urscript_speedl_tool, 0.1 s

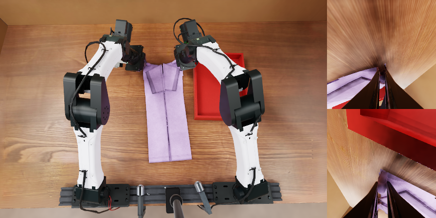R 63 768 475, -29 90 32, 25 39 -89, 11. L -83 764 460, 42 88 23, 12 -31 94, 11. Camera 791, 0 95 31, 100 0 0

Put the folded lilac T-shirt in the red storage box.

speedl(in_tool([-0.034, 0.007, -0.195, 0.23, 0.20, -0.03]), a=5) # right
rq_move(255) # right
speedl(in_tool([-0.099, -0.005, -0.179, -0.35, 0.21, 0.17]), a=5) # left
rq_move(255) # left
